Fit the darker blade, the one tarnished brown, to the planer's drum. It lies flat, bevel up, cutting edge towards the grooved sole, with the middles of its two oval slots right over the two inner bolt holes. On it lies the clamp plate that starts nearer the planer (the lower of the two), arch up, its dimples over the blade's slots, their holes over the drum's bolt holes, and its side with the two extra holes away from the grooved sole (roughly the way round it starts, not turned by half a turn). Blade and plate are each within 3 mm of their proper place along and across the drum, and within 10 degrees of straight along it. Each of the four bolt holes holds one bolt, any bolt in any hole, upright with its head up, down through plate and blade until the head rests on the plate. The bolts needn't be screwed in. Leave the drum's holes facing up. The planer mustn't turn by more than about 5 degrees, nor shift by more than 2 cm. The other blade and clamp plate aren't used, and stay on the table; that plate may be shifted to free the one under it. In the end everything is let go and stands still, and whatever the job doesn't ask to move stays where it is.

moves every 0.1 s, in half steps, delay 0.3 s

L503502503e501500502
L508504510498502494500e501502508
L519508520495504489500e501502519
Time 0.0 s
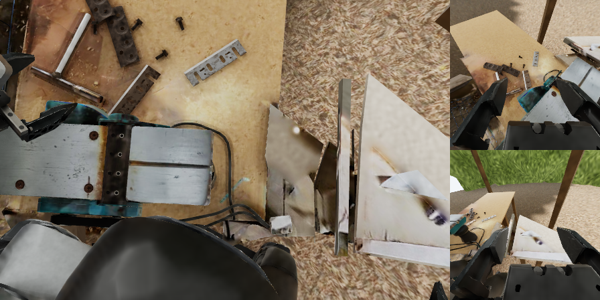C581 R569630233499531595600506499080e530641180 L447641290561561551566496425080e421636236

L531514528490506482500e502502532
L545522535485508480500e504502540
L555530538480508478500e505500548
L562536539474508480500e507498553
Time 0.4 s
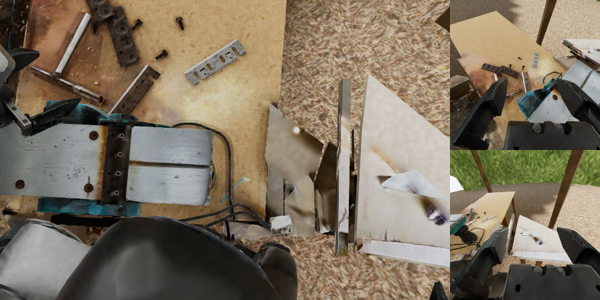C581 R569630233499531595600506499080e530641180 L449642293563559550565493425080e421636239

L567544537470508484500e509496557
L570550533465508489500e511492563
L568560528461508495500e512488560
L562564519460504504500e514482559
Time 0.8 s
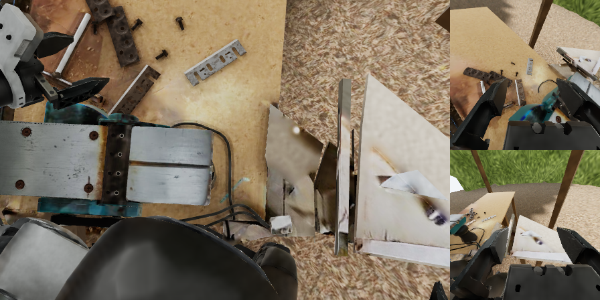C581 R569630233499531595600506499080e530641180 L458646300572556541561477424080e423636247

L551568513459502511500e513478557
L539570505460500519500e514476555
L521568504462496524500e515472550
L504564500467494529500e513470547
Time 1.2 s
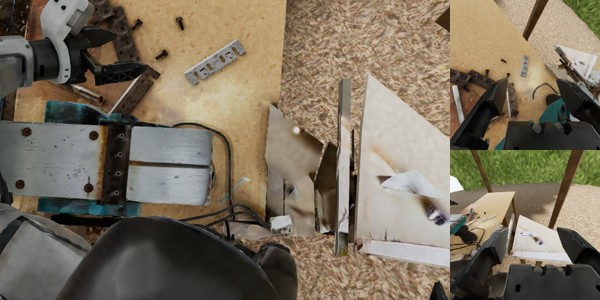C581 R569630233499531595600506499080e530641180 L469655305573563527559461429080e425634258

L491556499470492532500e513468540
L478548500473490533500e511470537
L470538500476488532500e510470530
L465530499482488529500e507474523
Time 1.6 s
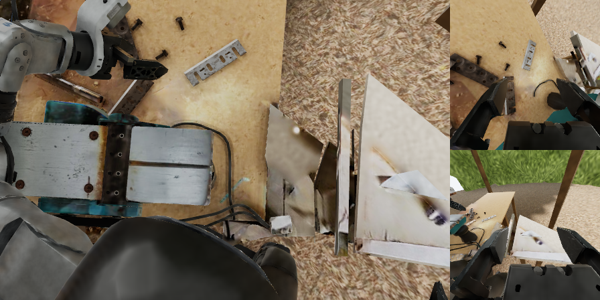C581 R569630233499531595600506499080e530641180 L472666306561578514568458440080e427630267

L468520500487490525500e505476517
L476508504492492518500e504482514
L484500504496494510500e501486508
L495494504e500492504
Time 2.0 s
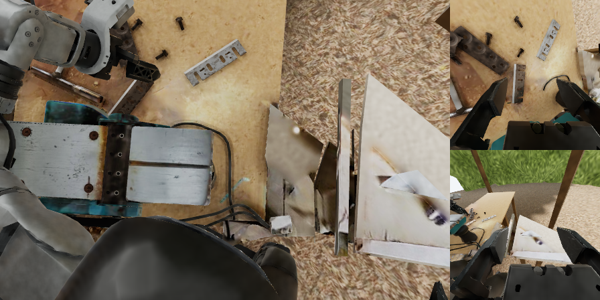C581 R569630233499531595600506499080e530641180 L466673306543590506579465450080e429625272

L503490507
L506486508
L506486510
L506486510
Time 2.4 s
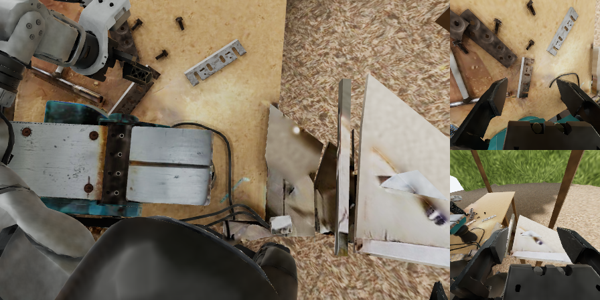C581 R569630233499531595600506499080e530641180 L463675305536593503583470454080e429623273

L506486510
L505488507
L504492505
L503494503
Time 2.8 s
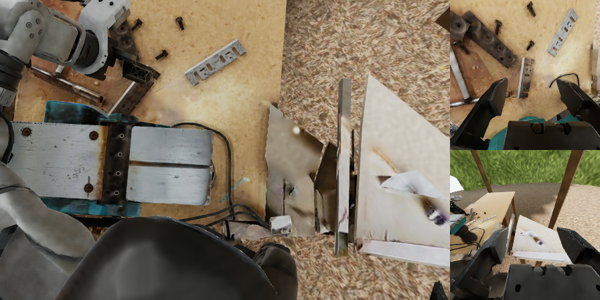C581 R569630233499531595600506499080e530641180 L463675306536593504584470454080e429623273

L503498501
L501498502
hold
hold
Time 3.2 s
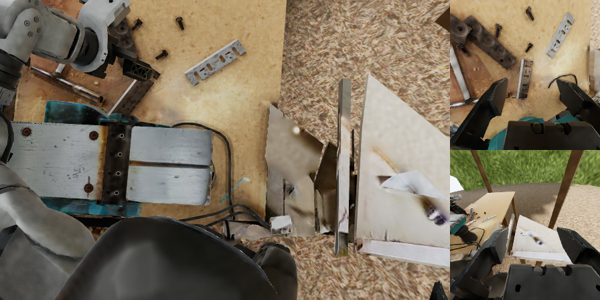C581 R569630233499531595600506499080e530641180 L464674306537593505583469454080e429623273

hold
L497502499
L501516502504504509493
L504530505507506517493
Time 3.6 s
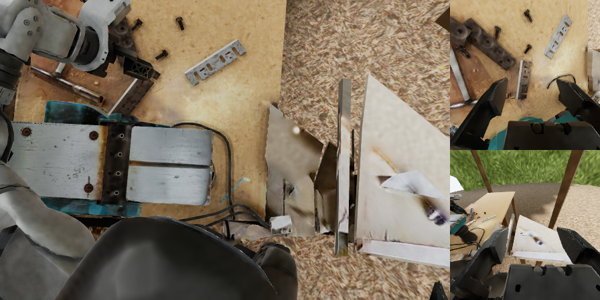C581 R569630233499531595600506499080e530641180 L464673307538593505583469454080e430623274

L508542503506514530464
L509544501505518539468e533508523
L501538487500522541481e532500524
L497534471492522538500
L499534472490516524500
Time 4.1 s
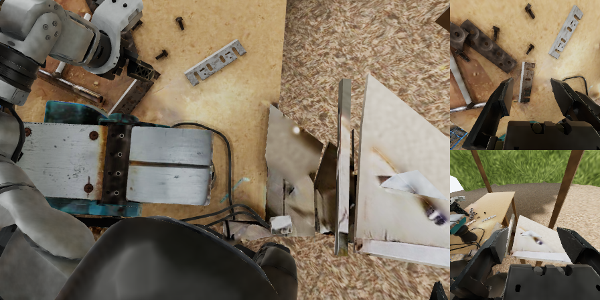C581 R569630233499531595600506499080e530641180 L465678307527596506583480448053e432625275

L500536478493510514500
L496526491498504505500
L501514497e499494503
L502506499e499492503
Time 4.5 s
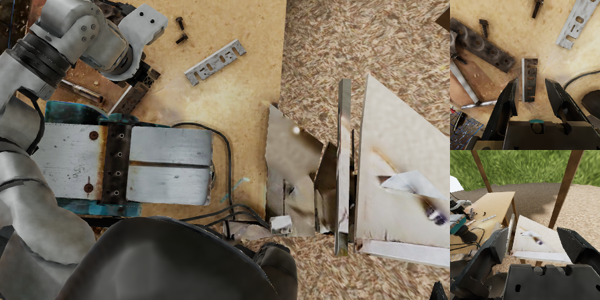C581 R569630233499531595600506499080e530641180 L464683305509600502579494439042e437625278

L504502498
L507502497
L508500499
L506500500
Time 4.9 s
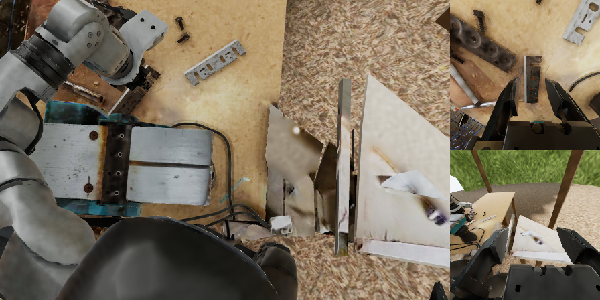C581 R569630233499531595600506499080e530641180 L463685304507600502578496438042e437625278

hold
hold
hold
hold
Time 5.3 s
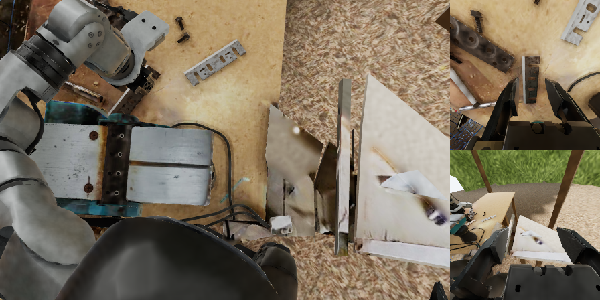C581 R569630233499531595600506499080e530641180 L464685304507600502578495438042e437625278

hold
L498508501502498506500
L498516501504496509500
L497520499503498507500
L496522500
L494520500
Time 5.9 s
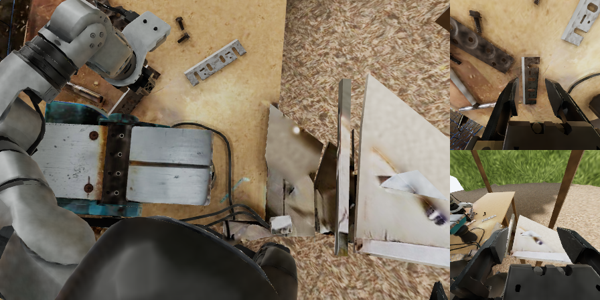C581 R569630233499531595600506499080e530641180 L464686304506600503578497438042e438625278

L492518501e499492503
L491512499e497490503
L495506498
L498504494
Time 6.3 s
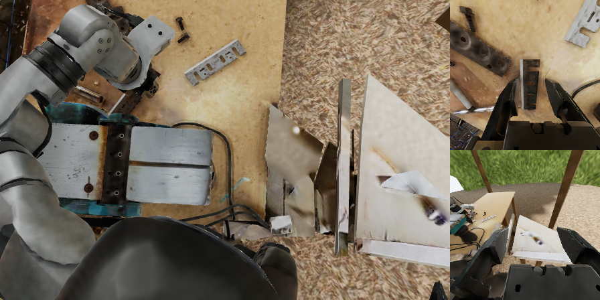C581 R569630233499531595600506499080e530641180 L465689304504600504579499439042e439627278

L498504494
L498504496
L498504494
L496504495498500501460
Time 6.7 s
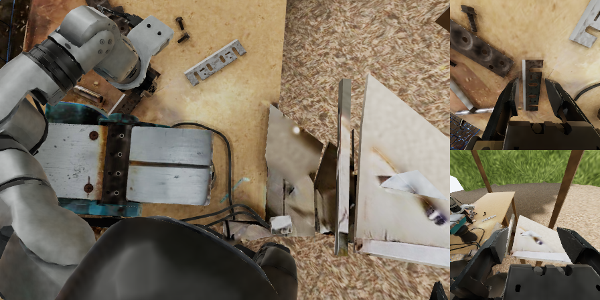C581 R569630233499531595600506499080e530641180 L464690304504600505579500439042e438626279

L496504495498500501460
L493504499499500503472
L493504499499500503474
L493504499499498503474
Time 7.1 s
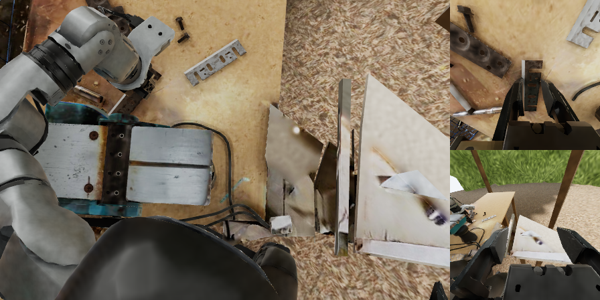C581 R569630233499531595600506499080e530641180 L465690304505600504579499439027e438626279

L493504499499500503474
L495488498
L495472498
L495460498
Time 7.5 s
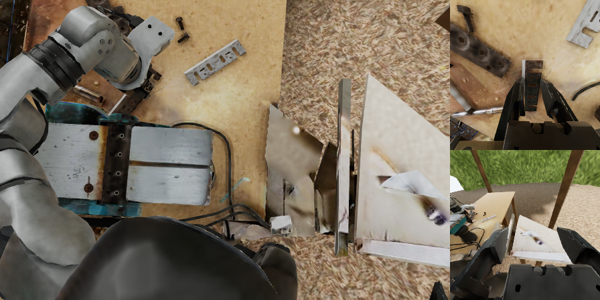C581 R569630233499531595600506499080e530641180 L465690304505600504579499439026e438625279

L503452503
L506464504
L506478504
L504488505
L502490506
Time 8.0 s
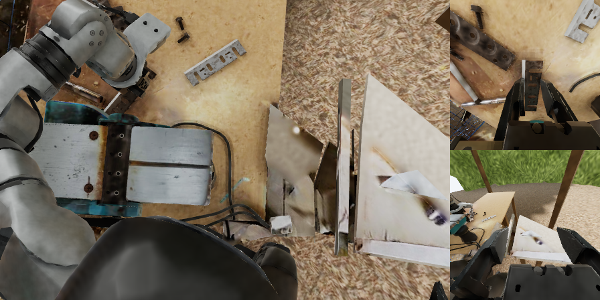C581 R569630233499531595600506499080e530641180 L463685303503600503579500439026e437624279

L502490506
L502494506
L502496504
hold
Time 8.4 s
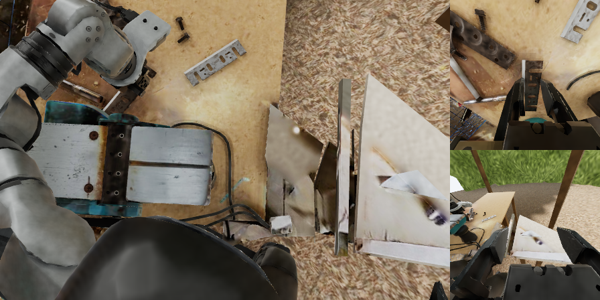C581 R569630233499531595600506499080e530641180 L463684303503600503579499439026e437623279

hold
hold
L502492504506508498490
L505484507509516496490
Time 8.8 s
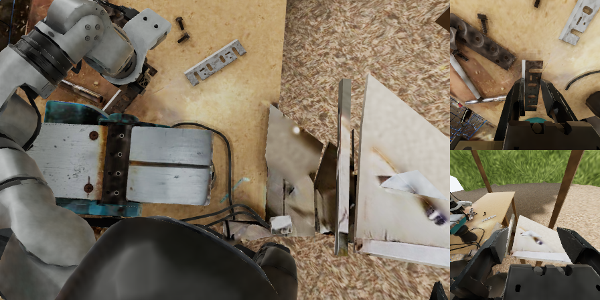C581 R569630233499531595600506499080e530641180 L464683304504600503579499439026e437623279

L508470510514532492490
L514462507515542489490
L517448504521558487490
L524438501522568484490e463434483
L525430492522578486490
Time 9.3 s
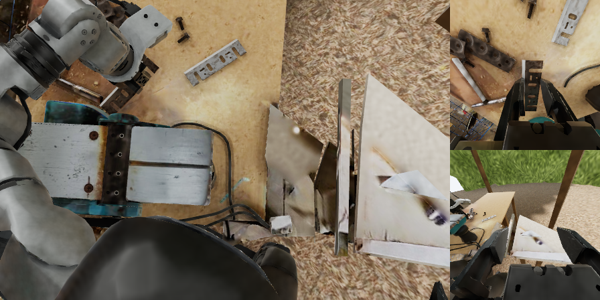C581 R569630233499531595600506499080e530641180 L464679305508599507571499430026e434619279

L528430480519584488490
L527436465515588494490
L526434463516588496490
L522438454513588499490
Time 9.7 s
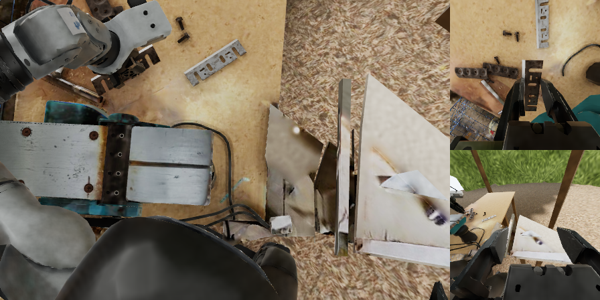C581 R569630233499531595600506499080e530641180 L465668306521597514540505408026e428608275

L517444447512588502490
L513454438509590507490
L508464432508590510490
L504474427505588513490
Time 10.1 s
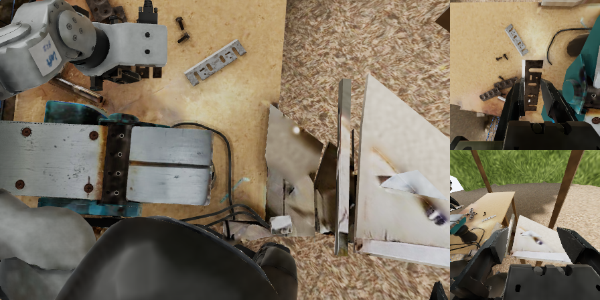C581 R569630233499531595600506499080e530641180 L466656301530595508490511401026e423598269

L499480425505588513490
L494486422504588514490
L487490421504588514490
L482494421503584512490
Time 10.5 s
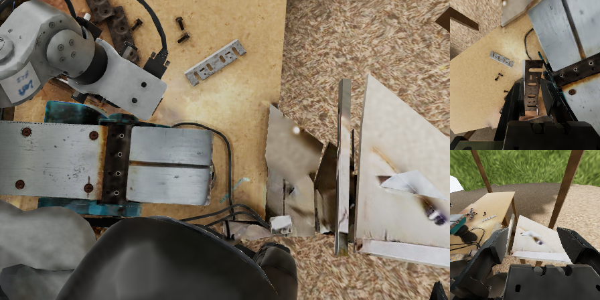C581 R569630233499531595600506499080e530641180 L467649292526597496441512420026e422592264

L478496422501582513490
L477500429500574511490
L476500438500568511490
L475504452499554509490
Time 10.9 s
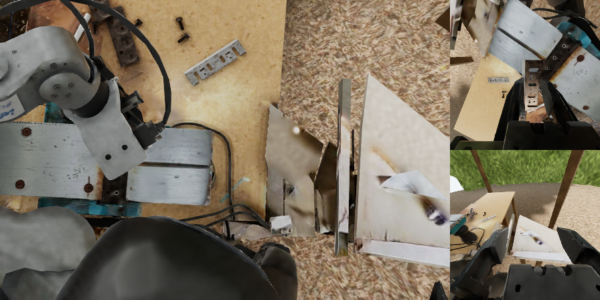C581 R569630233499531595600506499080e530641180 L465646281514598489409509459026e421589261

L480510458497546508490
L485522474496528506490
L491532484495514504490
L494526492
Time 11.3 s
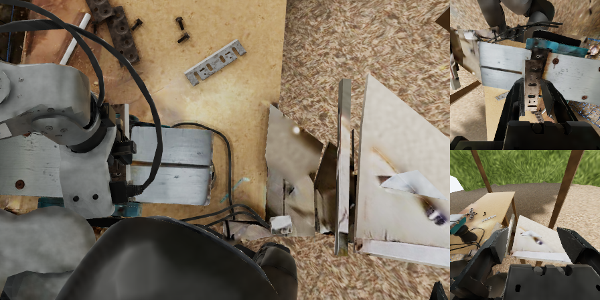C581 R569630233499531595600506499080e530641180 L463646273505599488400504497026e421588259

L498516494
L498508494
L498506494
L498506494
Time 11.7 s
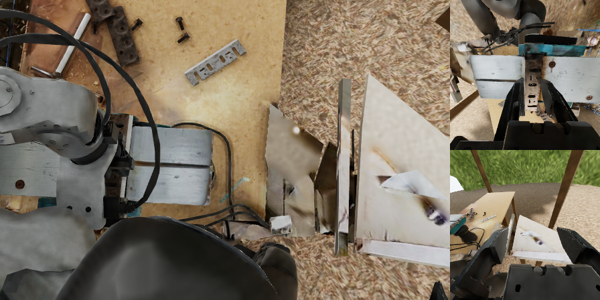C581 R569630233499531595600506499080e530641180 L462649271501599488400502507026e421588260

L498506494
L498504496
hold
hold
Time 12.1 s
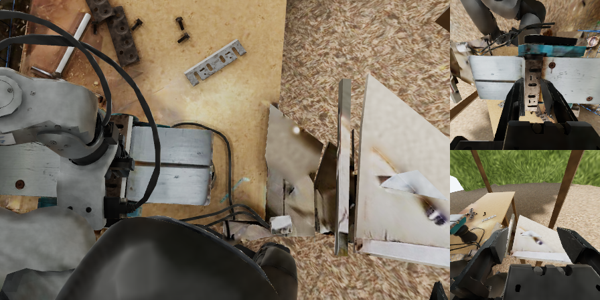C581 R569630233499531595600506499080e530641180 L462649271501599487400502507026e421589260

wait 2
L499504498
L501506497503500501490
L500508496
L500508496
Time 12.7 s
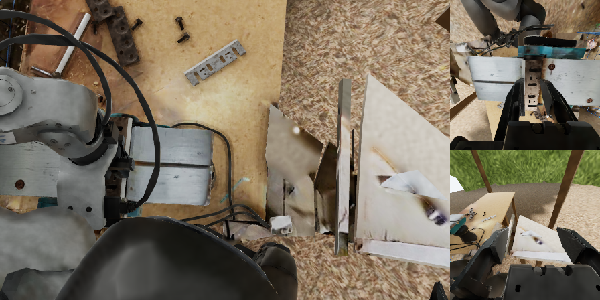C581 R569630233499531595600506499080e530641180 L462650270501599485400502506026e421589261

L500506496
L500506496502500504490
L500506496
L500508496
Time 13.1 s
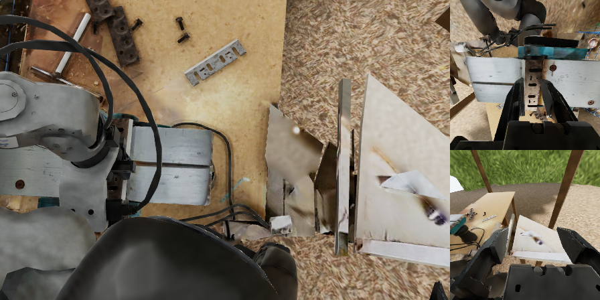C581 R569630233499531595600506499080e530641180 L462651270501599487400502505026e421589261

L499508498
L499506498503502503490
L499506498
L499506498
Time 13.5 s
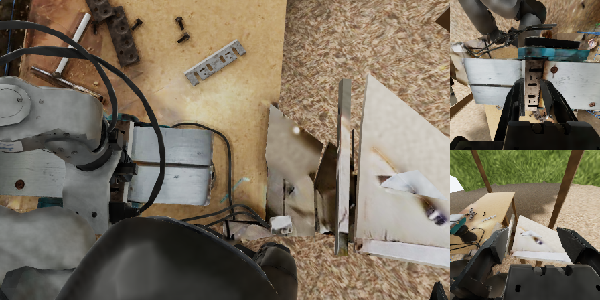C581 R569630233499531595600506499080e530641180 L462652269500599487400500505026e421590262

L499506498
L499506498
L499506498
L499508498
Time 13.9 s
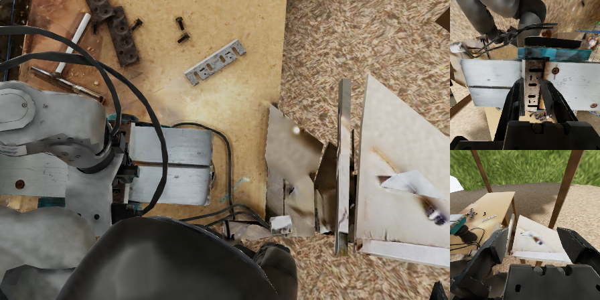C581 R569630233499531595600506499080e530641180 L462653269499599488400500506026e422590262

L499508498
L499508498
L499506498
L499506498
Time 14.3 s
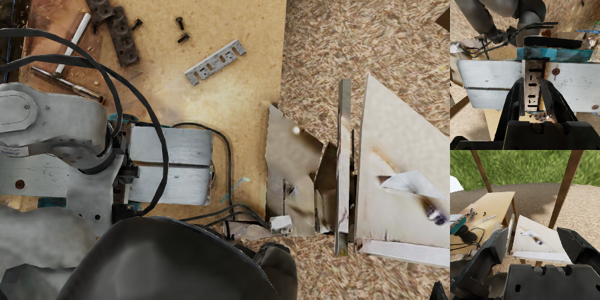C581 R569630233499531595600506499080e530641180 L462654269498599488400499506026e422591263

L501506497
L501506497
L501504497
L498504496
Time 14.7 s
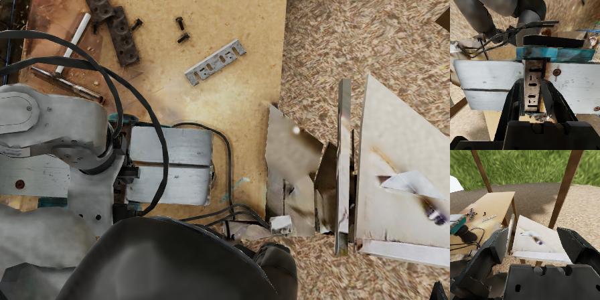C581 R569630233499531595600506499080e530641180 L462655269498599489400499506026e422591263

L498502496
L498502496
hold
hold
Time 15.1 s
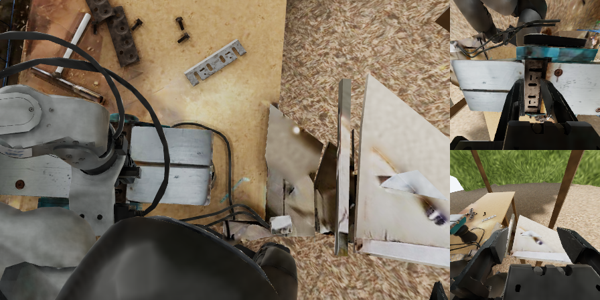C581 R569630233499531595600506499080e530641180 L462656269499599489400499506026e422592264

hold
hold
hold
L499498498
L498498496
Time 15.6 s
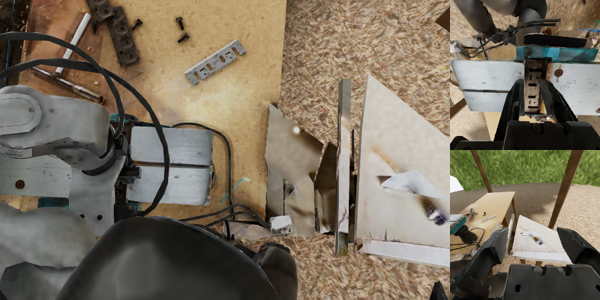C581 R569630233499531595600506499080e530641180 L462656269499599489400499506026e422592264

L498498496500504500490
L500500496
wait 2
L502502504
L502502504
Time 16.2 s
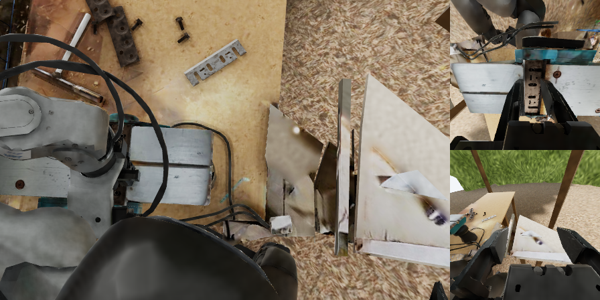C581 R569630233499531595600506499080e530641180 L462656269498599488400499507026e422592263

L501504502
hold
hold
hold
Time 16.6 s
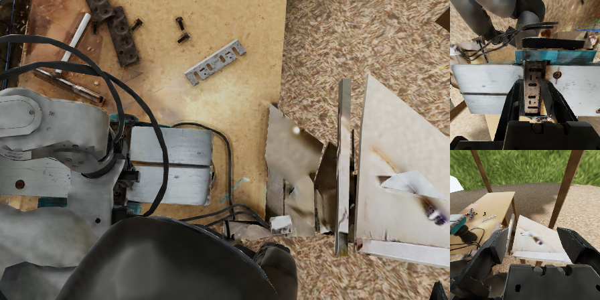C581 R569630233499531595600506499080e530641180 L462656269498599488400499508026e422592264

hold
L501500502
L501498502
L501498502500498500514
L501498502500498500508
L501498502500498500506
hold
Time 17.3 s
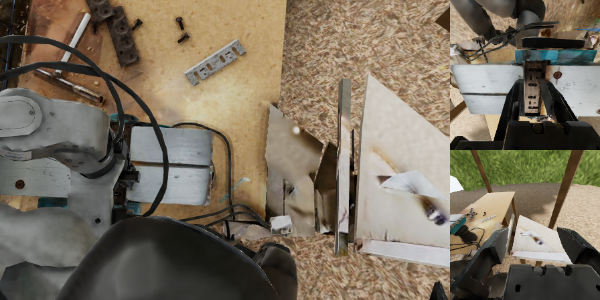C581 R569630233499531595600506499080e530641180 L462656269498599489400499508027e422592264

hold
hold
L502482504
L500464504
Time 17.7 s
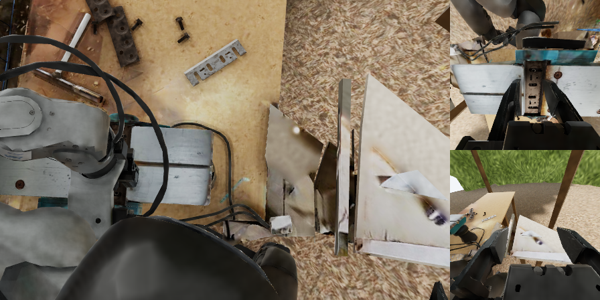C581 R569630233499531595600506499080e530641180 L462656268498599488400499508034e422592263

L499464529506498500500
L500472552510494498500
L499480591518488497500
L498480616524484496500
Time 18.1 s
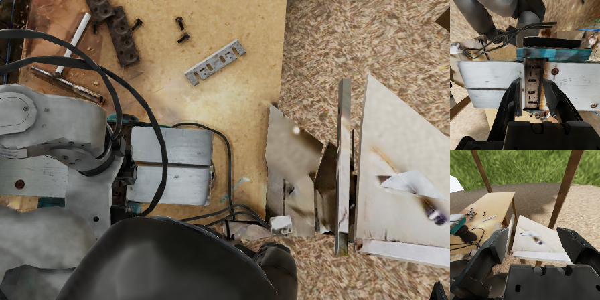C581 R569630233499531595600506499080e530641180 L462653270498599490400499507034e422591262

L491498640529480497506
L484514658532478500506
L476542662531474502508
L472562655528472506505
